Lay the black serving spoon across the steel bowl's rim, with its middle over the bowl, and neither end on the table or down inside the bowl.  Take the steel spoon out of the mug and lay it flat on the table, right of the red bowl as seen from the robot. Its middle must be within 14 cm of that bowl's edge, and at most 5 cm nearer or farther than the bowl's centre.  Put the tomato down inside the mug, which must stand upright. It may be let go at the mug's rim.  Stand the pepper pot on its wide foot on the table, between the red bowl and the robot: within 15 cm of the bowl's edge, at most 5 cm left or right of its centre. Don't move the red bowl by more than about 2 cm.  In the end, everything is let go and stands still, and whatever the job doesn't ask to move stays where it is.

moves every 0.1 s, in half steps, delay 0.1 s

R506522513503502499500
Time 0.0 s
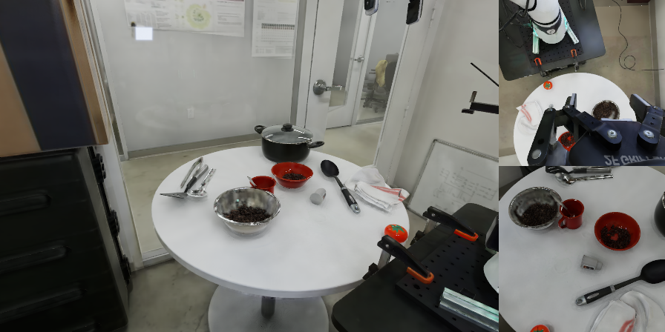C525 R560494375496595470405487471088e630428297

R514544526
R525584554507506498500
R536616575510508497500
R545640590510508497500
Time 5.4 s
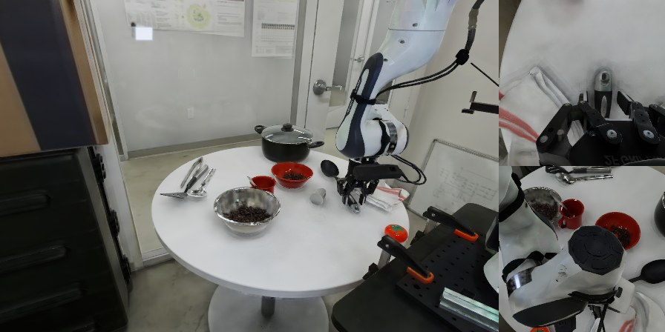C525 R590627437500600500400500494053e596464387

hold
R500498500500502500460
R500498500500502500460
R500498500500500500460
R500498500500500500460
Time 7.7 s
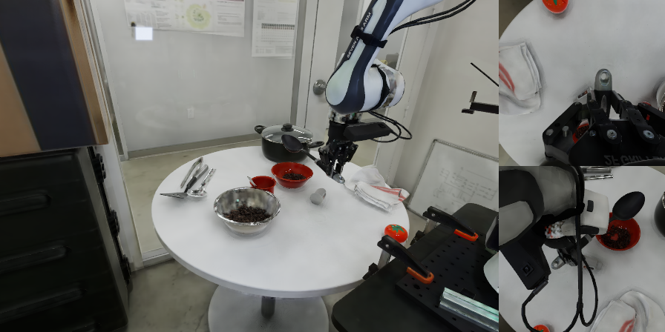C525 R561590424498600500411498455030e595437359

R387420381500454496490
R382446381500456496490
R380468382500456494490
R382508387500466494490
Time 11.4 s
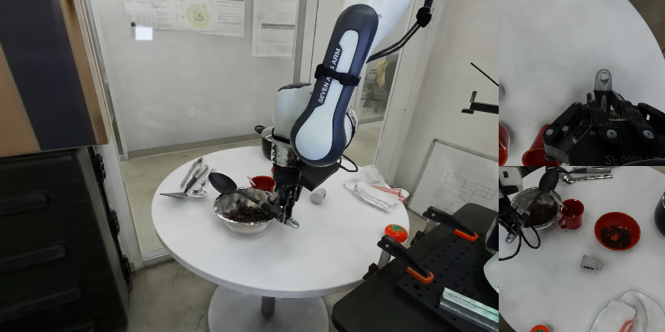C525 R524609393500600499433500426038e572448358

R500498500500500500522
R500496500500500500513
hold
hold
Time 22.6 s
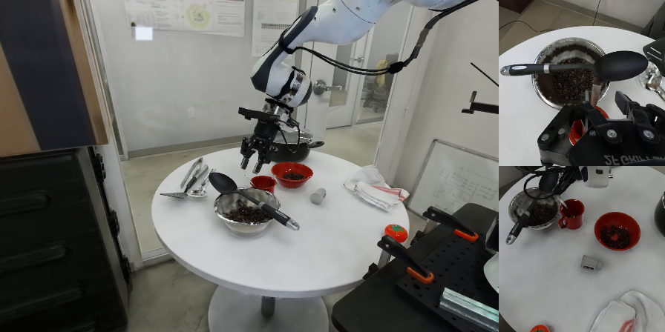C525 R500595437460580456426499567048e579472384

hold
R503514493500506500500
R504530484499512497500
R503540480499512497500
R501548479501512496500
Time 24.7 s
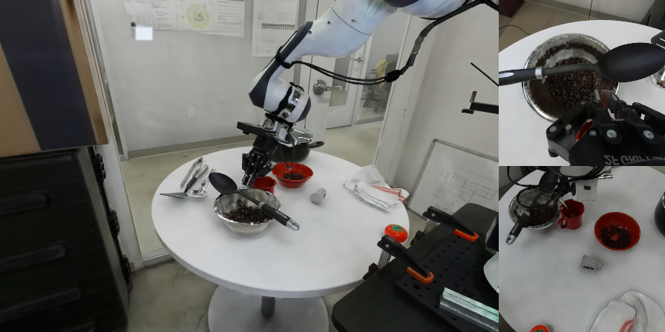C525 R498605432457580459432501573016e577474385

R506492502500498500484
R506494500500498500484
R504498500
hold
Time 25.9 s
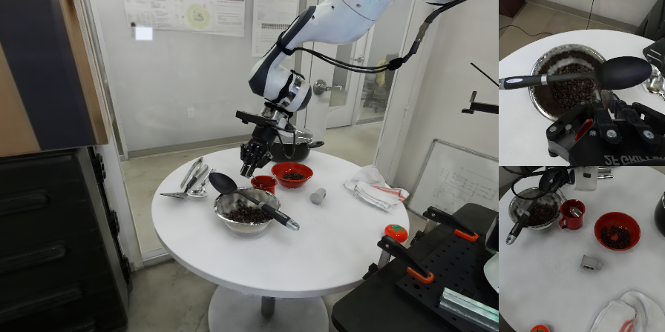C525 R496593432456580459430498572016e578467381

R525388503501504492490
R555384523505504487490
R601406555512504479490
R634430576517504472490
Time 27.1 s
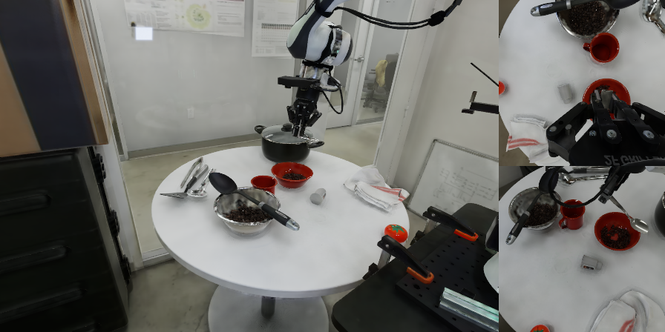C525 R548576464482597483433501574016e588453376

R623606615526496471490
R618618619528496472490
R603638613528494472490
R590654607526494471490
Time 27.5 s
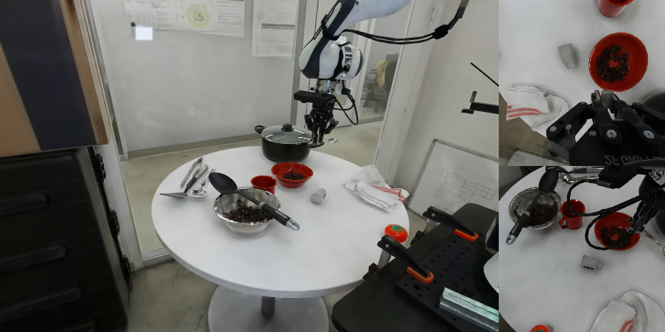C525 R568589477495600495433501575016e588461382

R558674584526494471490
R532688568526494471490
R503668548524496475490
R483642534521496478490
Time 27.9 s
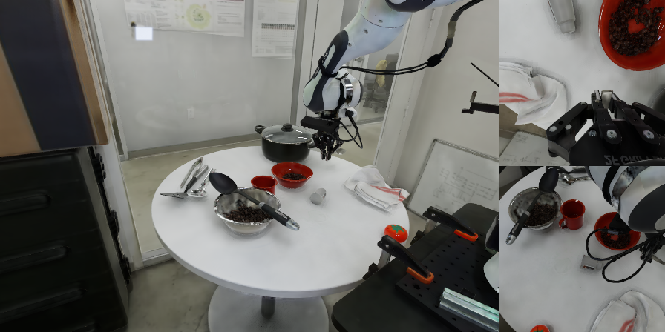C525 R578612484507600505432501574016e584474388

R474598529517496483490
R475566527513498488490
R483538528509500493490
R490524526506500496490
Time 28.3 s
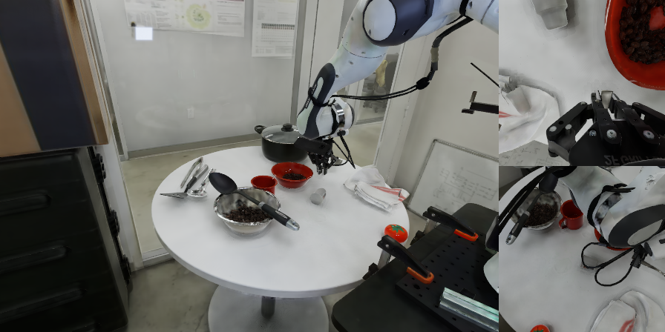C525 R575623485513599510432502573016e578484389

R493518525506500496490
R494518521505500498490
R492522516
R491524514
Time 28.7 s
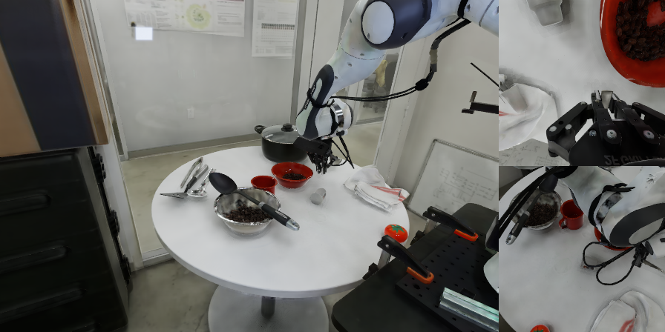C525 R576622486514598511432501573016e578485389

R491524512
R492520510
R492512505
R494504504
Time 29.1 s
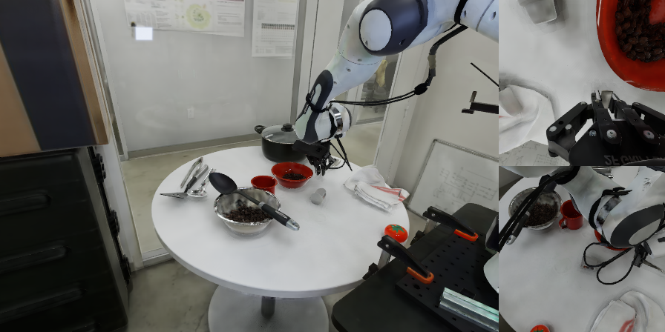C525 R575625488516598513432501573016e577488390

R497498503
R500494500
R503494499
R501496496
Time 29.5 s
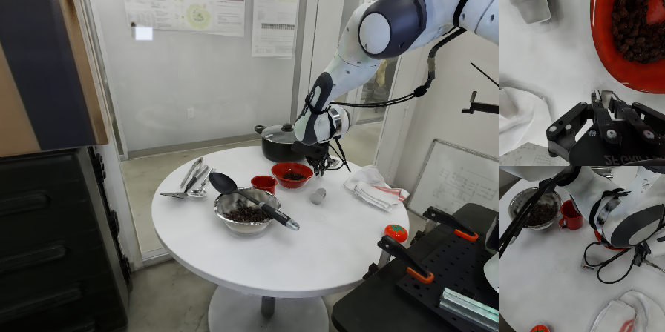C525 R575626488515598513432500573016e578489390

R500496496
R498496495
R498494495
R500494496
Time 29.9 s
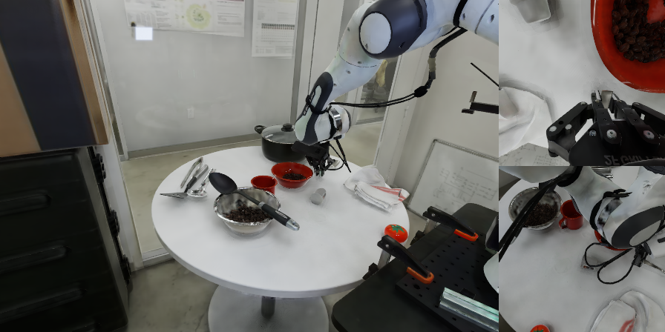C525 R575626488515598513432500573016e578489390

R500494496
R501494496
R502496494
R502498494
R503498493
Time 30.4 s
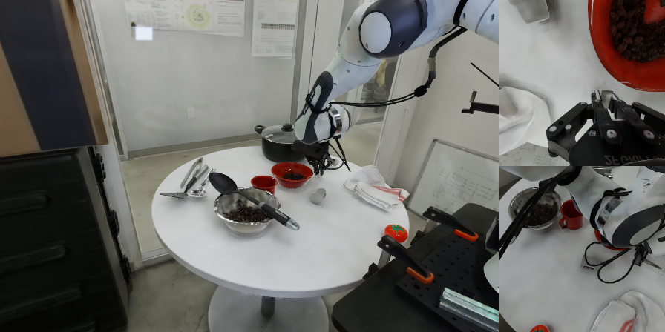C525 R574625489514598513432500573016e578489390

R503500493
R502500494
R501498496
hold
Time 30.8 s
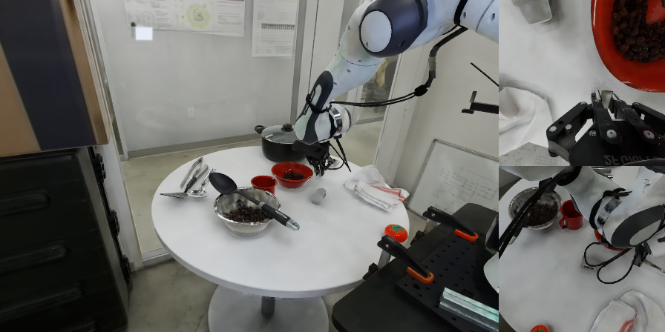C525 R575625488515598513432500573016e578488390

hold
hold
hold
hold
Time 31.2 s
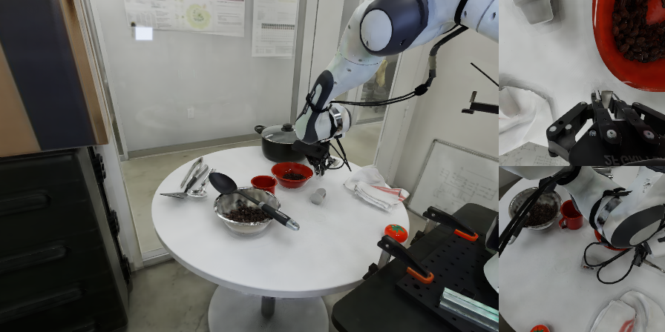C525 R575625488515598513432500573016e578488390

hold
R498514499
R498526499
R500526500
R500524504
R502520507
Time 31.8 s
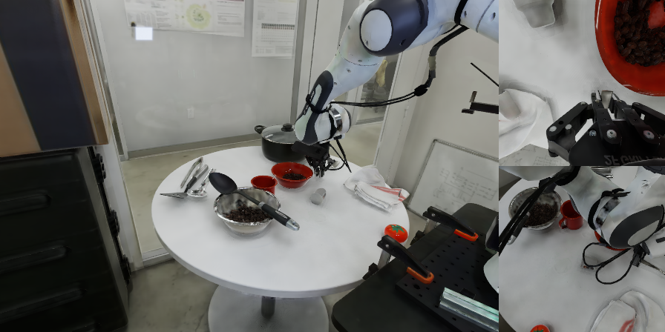C525 R574626487514598512431501573016e578488390

R503518510
R502516511
R502516511
R502514511503500499531
R500512513503500499531
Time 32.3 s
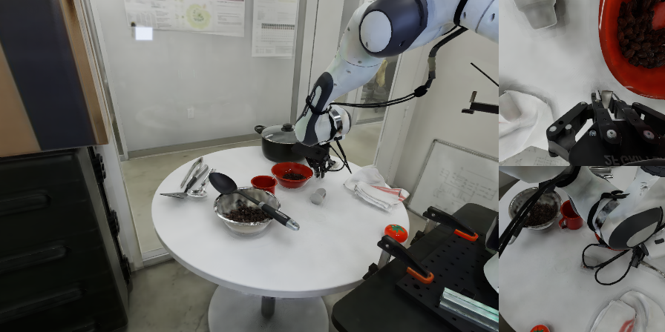C525 R575627486515598512431502573016e578489390

R499508515503500499530
R500504513503500499521
R501500509503500499511
R503498503
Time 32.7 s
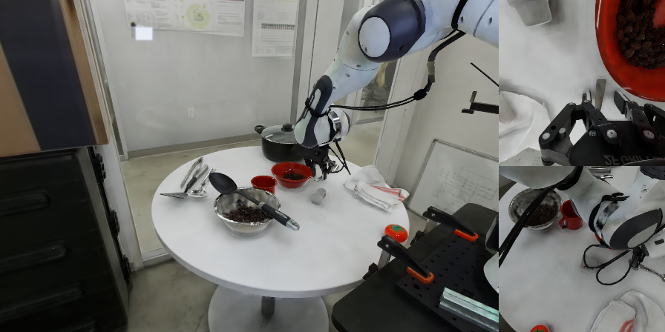C525 R574629488515598513431501572047e578491391

hold
hold
hold
hold
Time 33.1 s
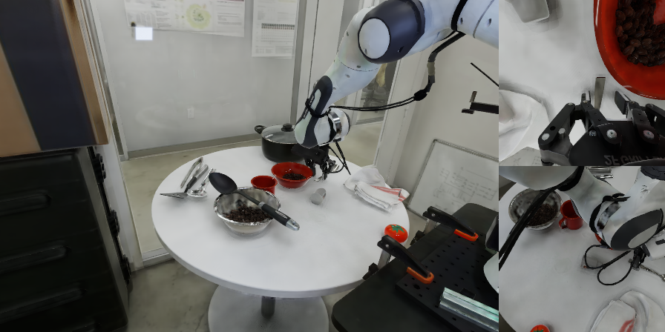C525 R575628488515598513431501572046e578491391

R500498496
R500498496
R500498496
R502474494
R505450491497498501500
R513412464493492506500
R523376434488486508500
R516362389482480513500
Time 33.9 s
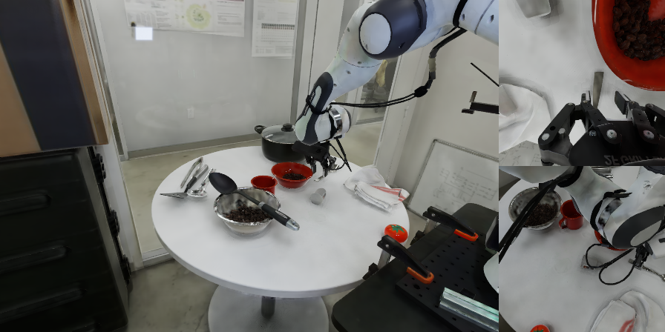C525 R576622488515598514430501571046e579484389

R504360352479476516500
R472394319478474518512
R446428298478472519512
R425482301480472520509
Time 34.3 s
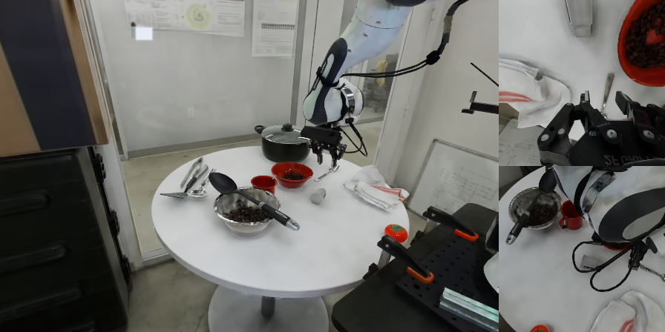C525 R575607471508599506423502564058e582466383

R419520311480472518500
R440544360486480514500
R459552405492488510500
R479538449497494507500
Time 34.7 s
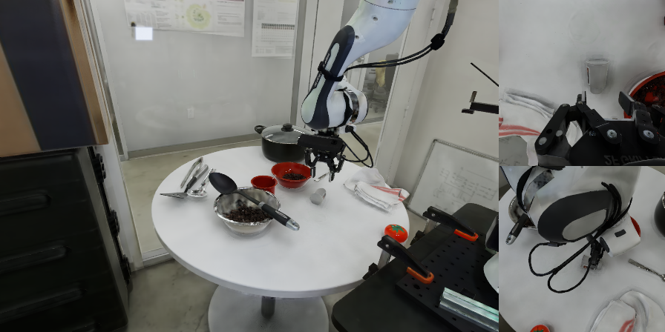C525 R564613448502600499417502556058e582459378

R488528474498496506500
R492516488498496506500
R491508495500496506500
R491502496500496506500
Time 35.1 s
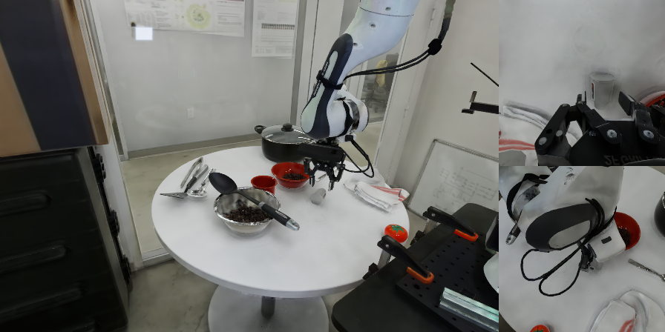C525 R564616445502600499417503555058e581460379

R489500496500498506500
R491500496498498506500
R491500495498498506500
R493500495
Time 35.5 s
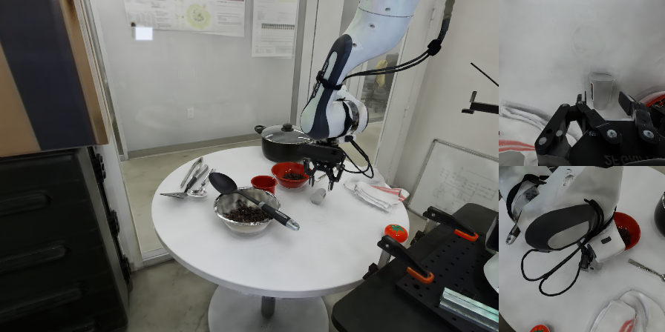C525 R563616445501600499416502555058e581461379

R496500499
hold
hold
hold
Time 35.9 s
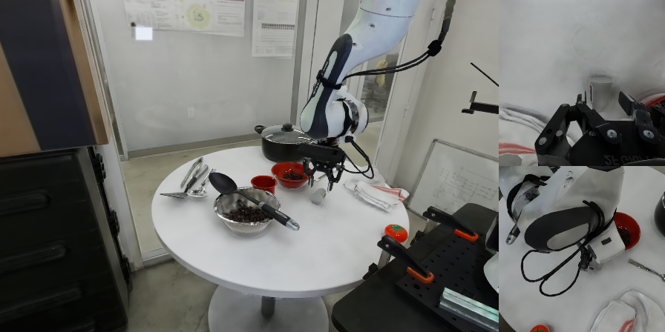C525 R563617445500600498416501554058e582461379

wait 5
R500526500
R500554500
R500566500
R500574504
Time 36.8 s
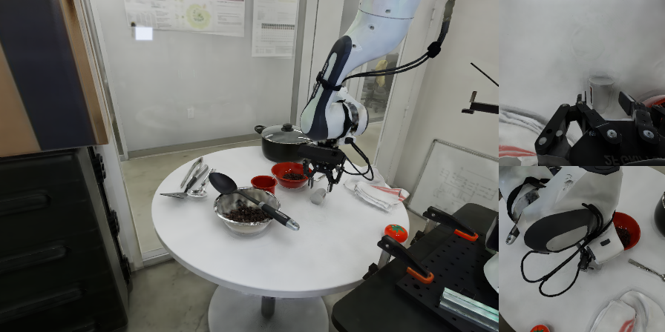C525 R563620444500600498416501554058e582463380

R499556508
R498538512
R497520514
R496510511
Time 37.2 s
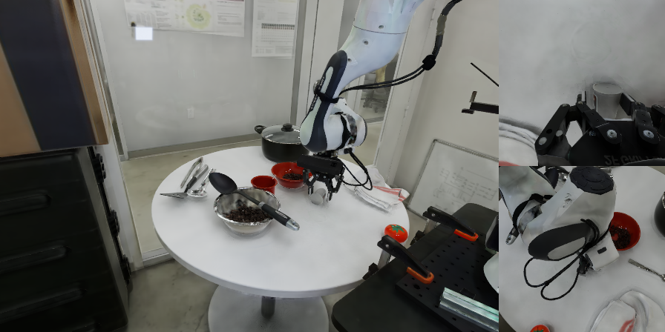C525 R563626443500600498416501554058e581467383

R496508509
R497508507
R499508504500500500460
R501508503500500500460
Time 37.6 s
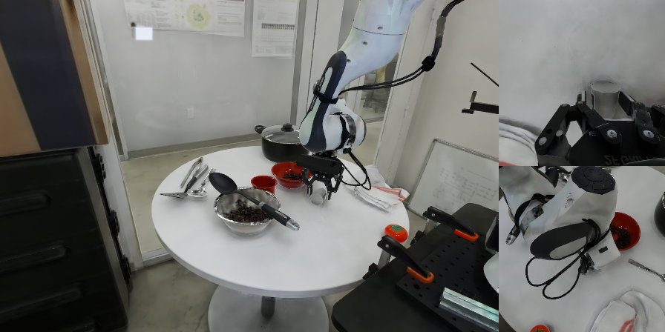C525 R563626444500600499416500554054e581468383

R500506500500500500460
R500504500500500500460
R500504500500500500460
R500502500500500500460
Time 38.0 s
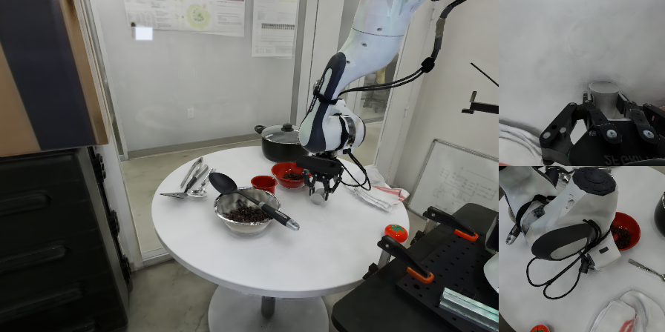C525 R563626445500600499416500554041e581468383

R500502500500500500460
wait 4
R505482487500494500490
R510462474500490500490
R531458424500476500490
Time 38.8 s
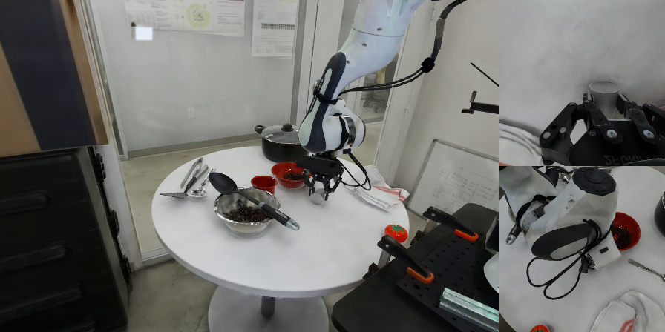C525 R563626445500600499415500553041e581467383

R550456373500462500490
R556462363500462500490
R554470368498466499490
R542472400498474499490
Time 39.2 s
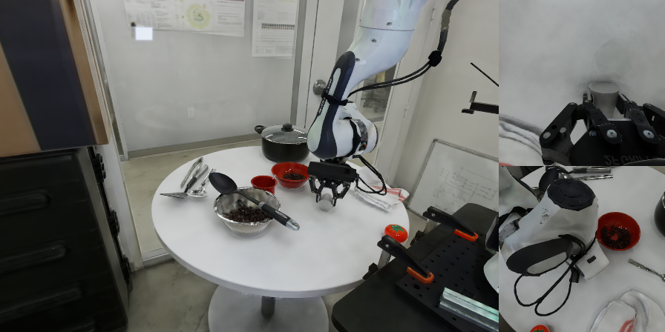C525 R568626430499600499408500538041e583464382

R530474430498480499490
R519486454500488500490
R514500469500492500490
R511500476
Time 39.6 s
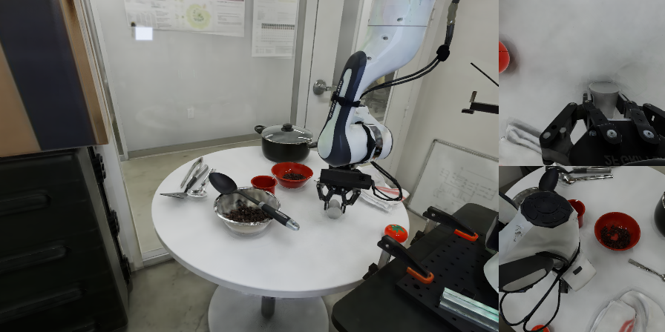C525 R570626425499600500405499532041e585462381

R511500476
R511500476
R511500476
R511500476
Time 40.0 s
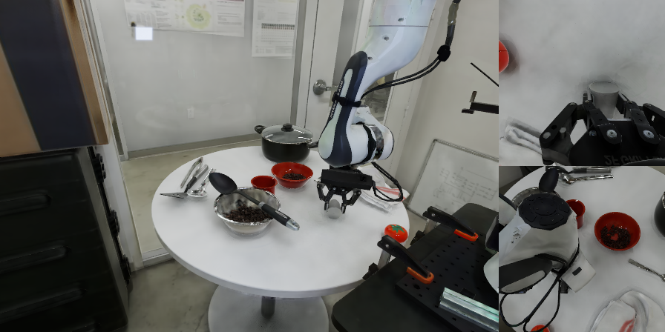C525 R570626425499600500405499531041e585462382

R511500476
R511500476497498497533
R511500476497498497533
R511500476497500497533
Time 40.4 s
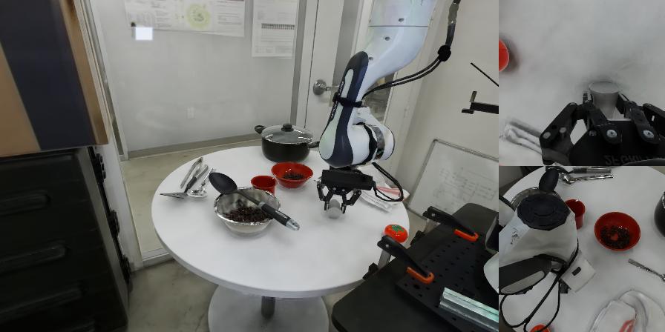C525 R571627424499600500405499531049e585462382

R508496484497500497525
R504490495501500498515
R500488504500502500506
R500486506
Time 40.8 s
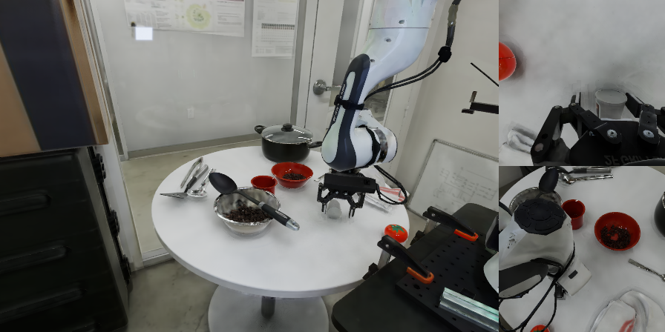C525 R572628421500600498404500529074e585462382

R502486505
R502488505
R503490503
R503494499
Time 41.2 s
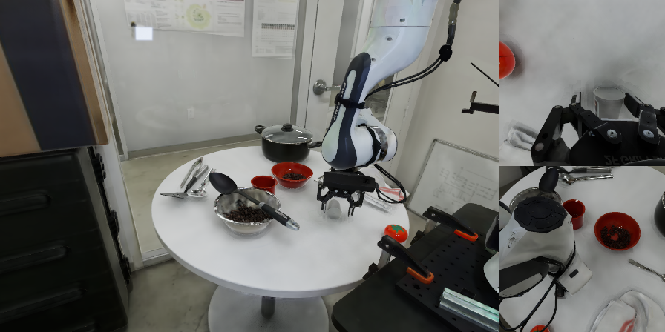C525 R572627422500600499405500531074e586461382

R502496494
R500500494
R500488496491500501500
R501474498483500504500
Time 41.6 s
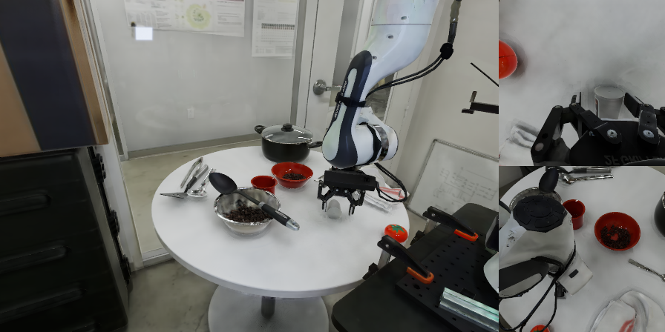C525 R572626421500600498405501531074e588460381

R501468509463500514500
R499464521443500521500
R499468538429498529500
R500478551421498534500
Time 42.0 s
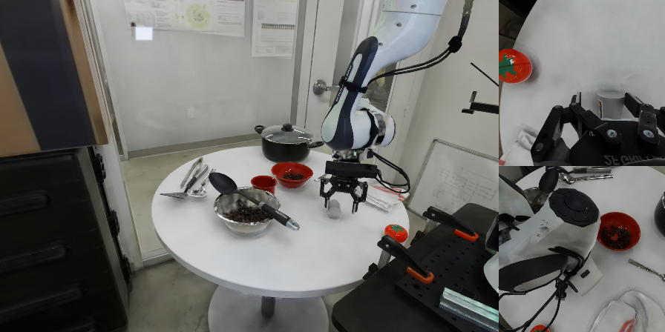C525 R574620419495596472405504532074e596459384

R493496553420498536500
R480520552419498538500
R466544540432500534500
R456562532445500533500
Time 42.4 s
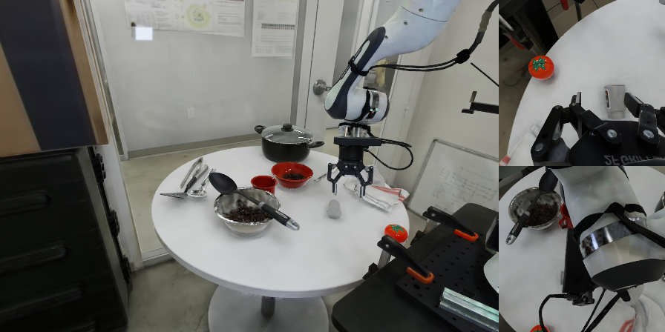C525 R580612424485575436405506531073e608468391

R451564522462502526500
R451556518474502522500
R452540518486502520500
R454528519494504517500
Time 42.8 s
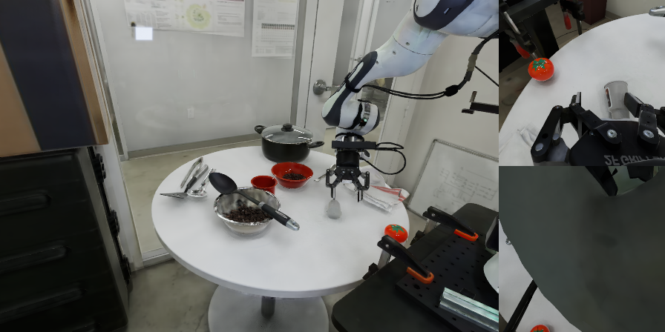C525 R579618425481563424405507529074e610484398

R459520519498504516500
R462516516501504515500
R462516511501504515500
R469518508500504513500
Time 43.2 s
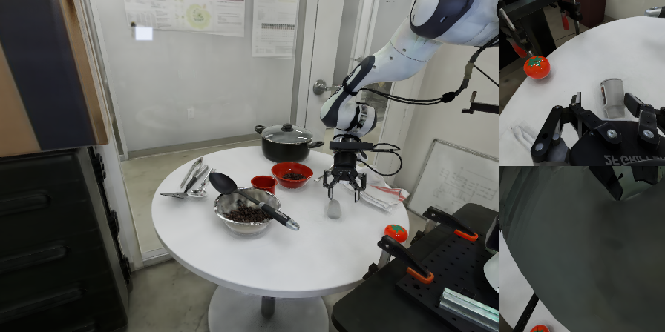C525 R576618426479562424405504530074e610488399

R482516504499502508500
R492512504
R497504503
hold
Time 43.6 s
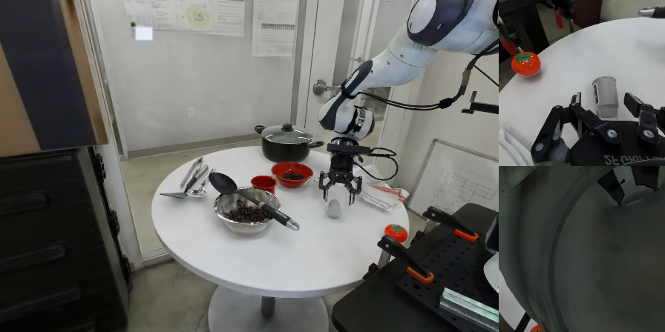C525 R573621427476560424405500531074e610491400

R500494500
R501494498
R501494496
R503496497
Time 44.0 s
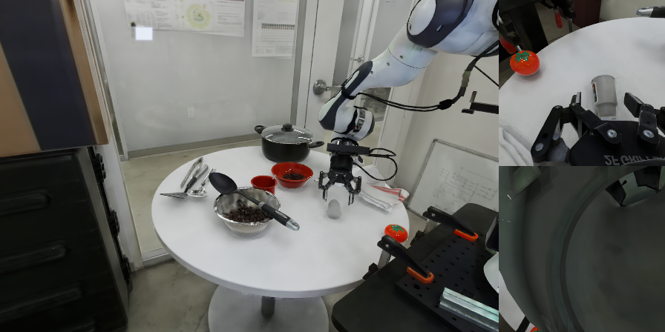C525 R573621427475560424405500531073e610491400

R503496497
R503496497
R503496497
R503496497
R503496497
R503496497
R503496497
R503496497
R503498497
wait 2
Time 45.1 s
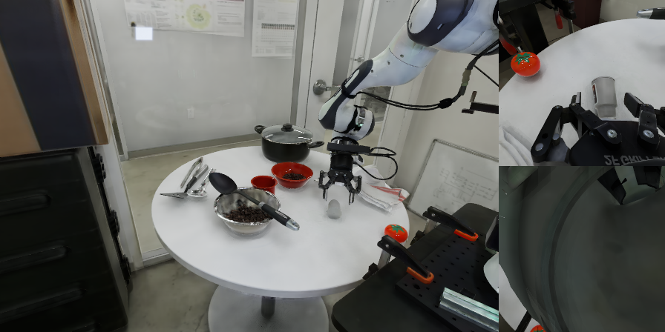C525 R573620427476560424405500531074e610490400

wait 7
R491512496505498498500
R483522494510498497500
R481526489510498497500
R480526484510496497500
